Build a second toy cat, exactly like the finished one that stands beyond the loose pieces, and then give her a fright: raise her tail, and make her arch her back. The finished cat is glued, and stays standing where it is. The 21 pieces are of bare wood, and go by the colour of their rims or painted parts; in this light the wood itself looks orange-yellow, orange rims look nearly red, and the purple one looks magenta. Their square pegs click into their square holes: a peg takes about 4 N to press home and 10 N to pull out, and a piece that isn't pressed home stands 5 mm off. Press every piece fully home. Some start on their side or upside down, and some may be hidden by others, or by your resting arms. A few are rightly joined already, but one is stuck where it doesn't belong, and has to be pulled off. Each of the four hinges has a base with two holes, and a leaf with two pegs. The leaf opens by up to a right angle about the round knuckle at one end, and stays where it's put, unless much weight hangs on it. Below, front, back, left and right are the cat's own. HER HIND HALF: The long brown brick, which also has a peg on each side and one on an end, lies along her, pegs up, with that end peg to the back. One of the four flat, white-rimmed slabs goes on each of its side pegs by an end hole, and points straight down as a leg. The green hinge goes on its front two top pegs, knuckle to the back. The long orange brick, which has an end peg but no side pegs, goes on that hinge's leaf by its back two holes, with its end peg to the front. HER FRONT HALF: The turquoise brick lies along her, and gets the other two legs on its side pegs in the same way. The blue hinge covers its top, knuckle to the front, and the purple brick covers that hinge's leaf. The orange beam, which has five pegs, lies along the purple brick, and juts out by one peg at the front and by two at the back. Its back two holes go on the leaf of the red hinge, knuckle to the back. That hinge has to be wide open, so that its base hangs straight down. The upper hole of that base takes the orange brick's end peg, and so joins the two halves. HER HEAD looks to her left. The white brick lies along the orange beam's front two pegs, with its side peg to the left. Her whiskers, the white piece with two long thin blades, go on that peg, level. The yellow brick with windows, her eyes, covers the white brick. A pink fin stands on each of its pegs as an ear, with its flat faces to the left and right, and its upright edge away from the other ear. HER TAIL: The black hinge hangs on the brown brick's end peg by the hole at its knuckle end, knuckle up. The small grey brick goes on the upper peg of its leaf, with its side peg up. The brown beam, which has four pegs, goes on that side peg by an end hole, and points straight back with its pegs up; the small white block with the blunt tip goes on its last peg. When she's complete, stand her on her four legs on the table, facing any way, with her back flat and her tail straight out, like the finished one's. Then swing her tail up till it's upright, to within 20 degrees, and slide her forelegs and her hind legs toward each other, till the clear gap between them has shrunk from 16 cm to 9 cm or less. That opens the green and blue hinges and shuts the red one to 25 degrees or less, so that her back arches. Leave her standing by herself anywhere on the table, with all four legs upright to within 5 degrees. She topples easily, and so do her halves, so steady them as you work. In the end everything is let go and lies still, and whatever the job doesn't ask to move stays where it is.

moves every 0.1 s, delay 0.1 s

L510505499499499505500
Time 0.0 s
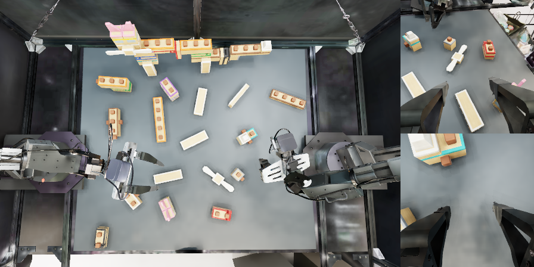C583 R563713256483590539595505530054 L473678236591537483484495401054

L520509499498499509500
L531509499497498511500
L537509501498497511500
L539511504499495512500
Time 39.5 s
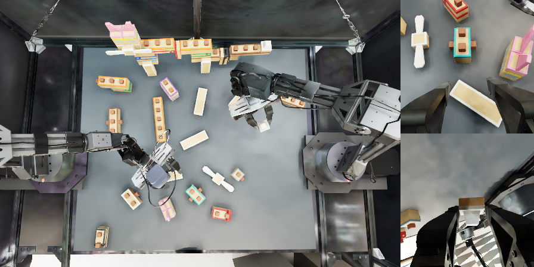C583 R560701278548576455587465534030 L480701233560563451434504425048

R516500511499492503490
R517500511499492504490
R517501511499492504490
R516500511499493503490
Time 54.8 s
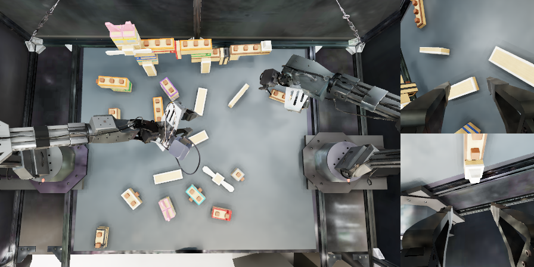C583 R592696301552585490533491594048 L497694277574565518463562431048

L495484540512490506500
L496486533508491504500
L492486533508490507500
L488486536510490510500
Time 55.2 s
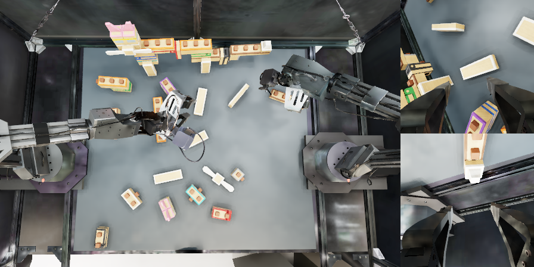C583 R592696301552585490533491594048 L495692289565567535463569438048

L491488527506492507500
L489489525505493509500
L485490527505493513500
L479491528504492516500
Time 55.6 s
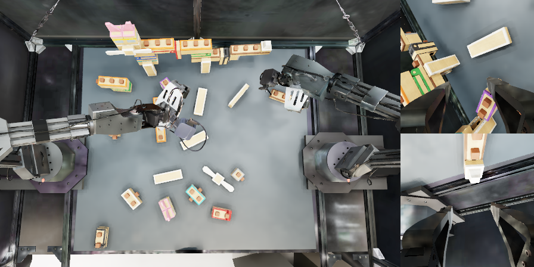C583 R592696301552585490533491594048 L491690297555571545459570441048

L478493526502492518500
L480497520499494519500
L482499516497496520500
L486501512495498519500
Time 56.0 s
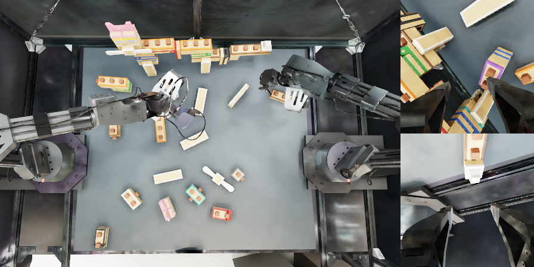C583 R592696301552585490533491594048 L482688305531581551445559440048

L489502509493499519500
L492503507490501518500
L495504504489502517500
L498505502488502514500
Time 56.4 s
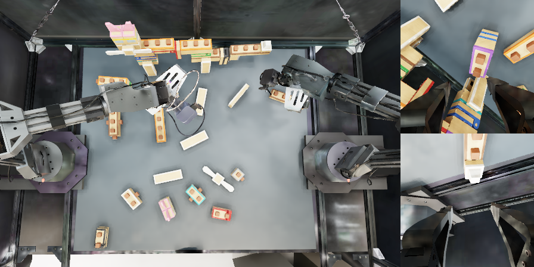C583 R592696301552585490533491594048 L477689307510590542432537437048

L500505500488503513500
L501506499488504511500
L501507499488505509500
L502508500490504506500
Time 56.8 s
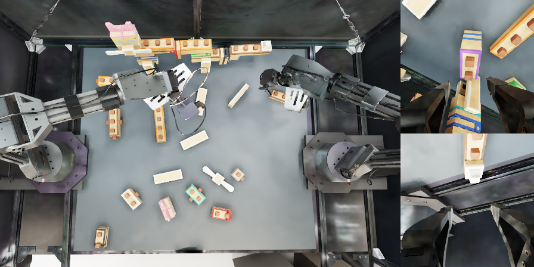C583 R592696301552585490533491594048 L477692307496596528424515437048

L502508501493503504500
L502506502495502503500
L502505502497502502500
L502504503498501501500
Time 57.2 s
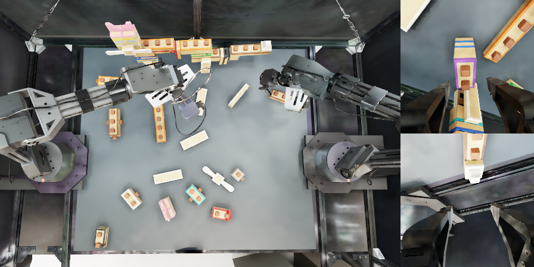C583 R592696301552585490533491594048 L476695306491598519420504440048

L503504503498501500500
L502505503498501500500
L502503504
L502500503
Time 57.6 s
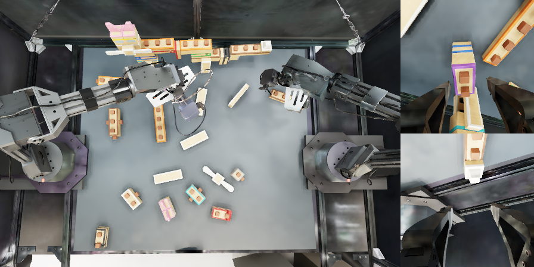C583 R592696301552585490533491594049 L476697306490598516419501441048

L502498503
L502497503
L502497503
L502497503
L502497503
L501498502
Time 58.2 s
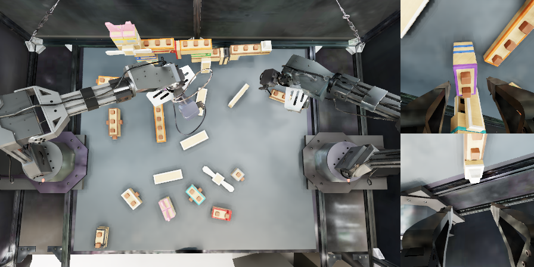C583 R592696301552585490533491594049 L476698306490598516419501441048

hold
hold
hold
hold
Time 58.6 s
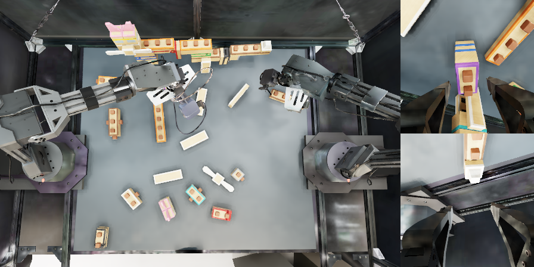C583 R592696301552585490533491594049 L477697307491598516419502441048

L499504500
L499508501500501501500
L498511501
L497513501
L496513501
L495514500
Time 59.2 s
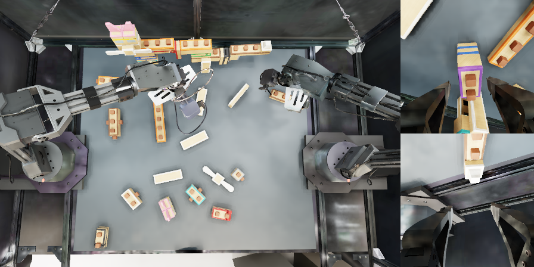C583 R592696301552585490533491594049 L477699308491598516419502441048

L494513500
L495511499
L495510499
L495511500
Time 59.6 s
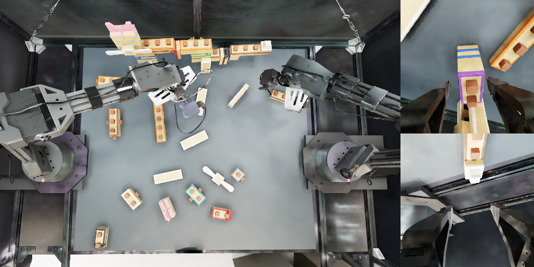C583 R592696301552585490533491594049 L477703308491598516419502442048

L494512500
L494510500
L495507499
L495505498
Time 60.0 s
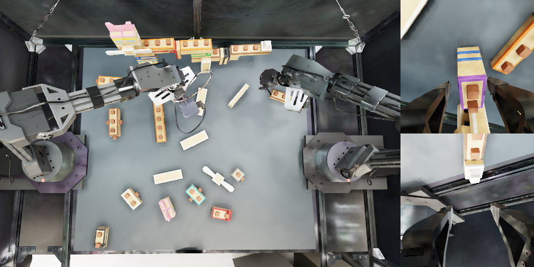C583 R592696301552585490533491594049 L477705309491598516419502442048

L495504498
L495504498
L497503499
L498502498
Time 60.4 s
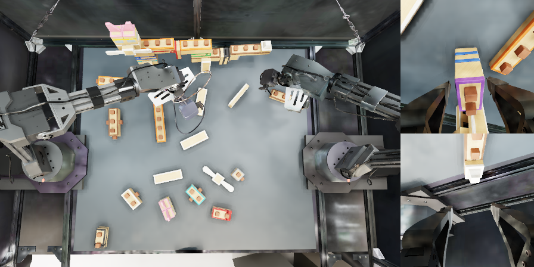C583 R592696301552585490533491594049 L476706308490598516419502442048

hold
hold
hold
hold
L501499500500500500460
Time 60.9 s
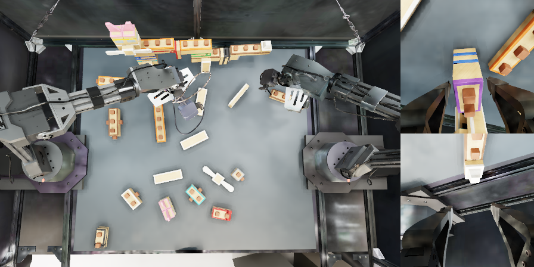C583 R592696301552585490533491594049 L476706308490598516419501442048

L500499500500500500460
L500500499500500500465
L500499500500500500470
L500500500499500500470
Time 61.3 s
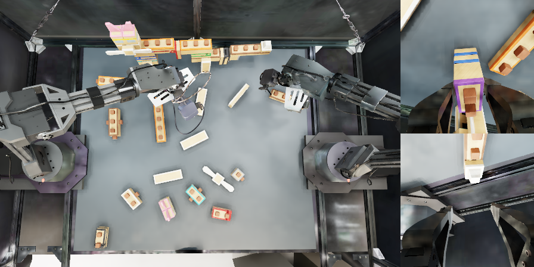C583 R592696301552585490533491594049 L476706308490598516419501442031

L500500500500500500469
L505492496
L509486491
L515481483500499499490
L522478478
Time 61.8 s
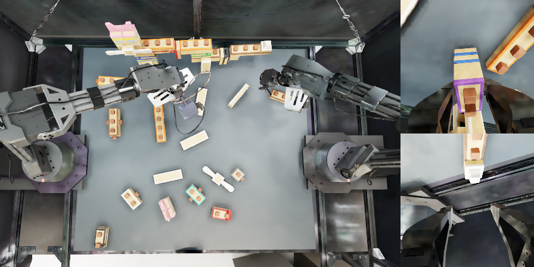C583 R592696301552585490533491594049 L476704307488598515420499440031

L526478471500499497490
L527479467
L521485475
L520488473500500498490
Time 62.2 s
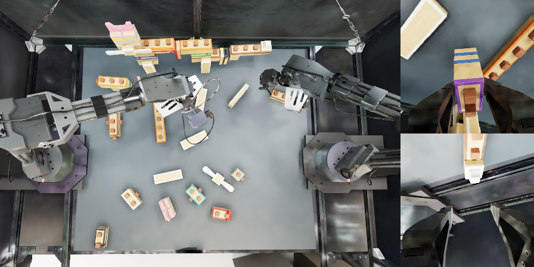C583 R592696301552585490533491594049 L482699298489598515421500439031

L521489470
L521489470500499498490
L522490464
L521490462500499498490
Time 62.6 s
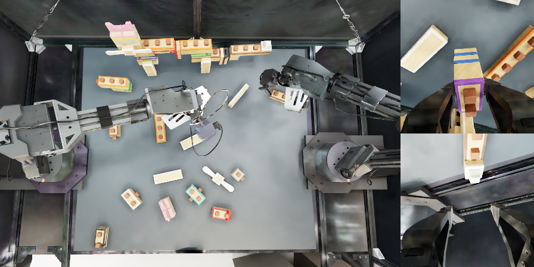C583 R592696301552585490533491594049 L488696288489598514422500437031

L521490461
L520491459500499498490
L519490458
L518490458500499498490
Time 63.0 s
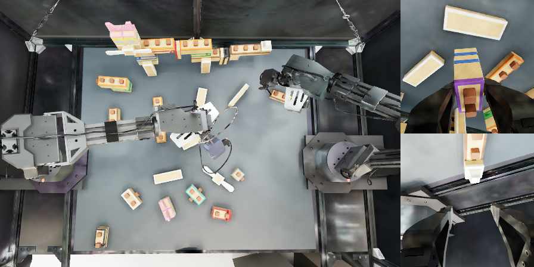C583 R592696301552585490533491594049 L493694276489598514424501435031

L513492471
L511492470
L511491466500500498490
L513490460500499498490
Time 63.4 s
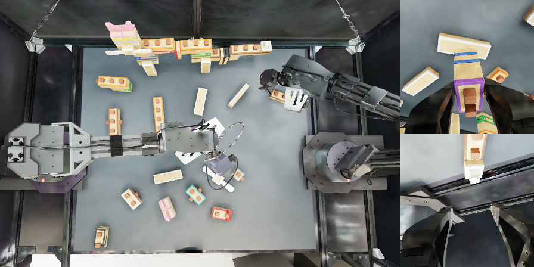C583 R592696301552585490533491594049 L497693265489598514425501434031

L510492468
L508493468
L508492465500500498490
L508490460500499498490
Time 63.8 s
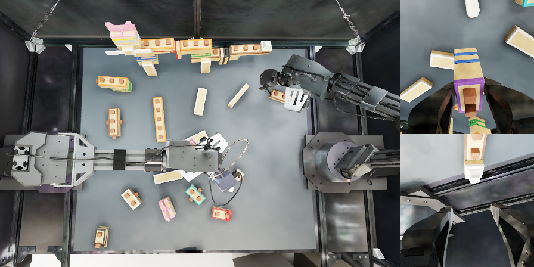C583 R592696301552585490533491594049 L499692254489598514426501433031

L507491454
L505491453499500498490
L504492459
L503494460
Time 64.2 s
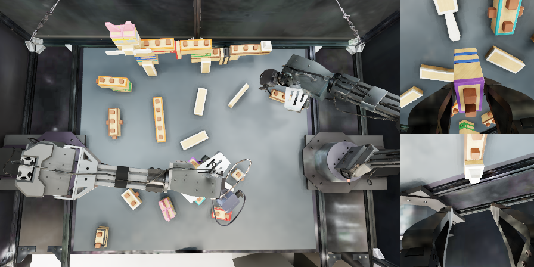C583 R592696301552585490533491594049 L500690240488598514427501431031

L502495463500500499490
L502495468
L501496472
L501498477500500498490
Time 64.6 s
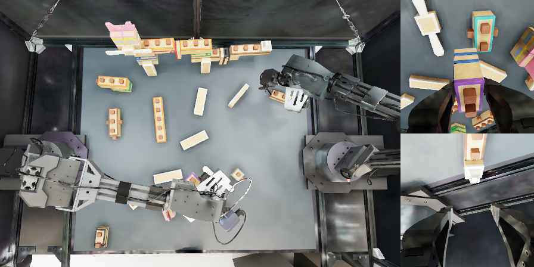C583 R592696301552585490533491594049 L499690229487598514428501431031

L501499480
L502498483
L502498485
L503498486
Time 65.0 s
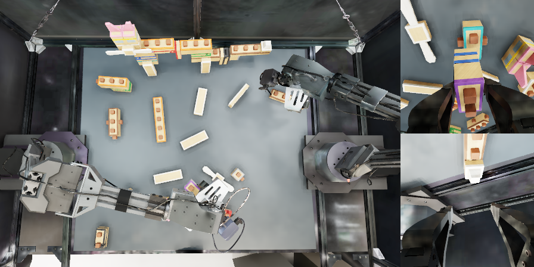C583 R592696301552585490533491594049 L499691223487598514429501430031

L503499488
L503499488
L503499488
L502499489
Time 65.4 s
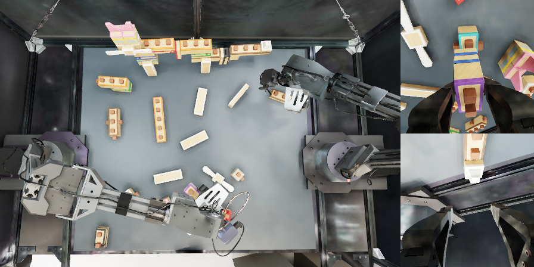C583 R592696301552585490533491594049 L498692221487598514429501430031

L502498491
L503497494
L503497496
L503496496
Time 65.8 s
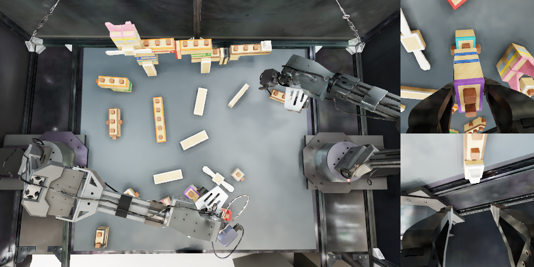C583 R592696301552585490533491594049 L498693219487598514428501430031

L503496496
L503496496
L502496496
L502497497
L502497498
L501498499
hold
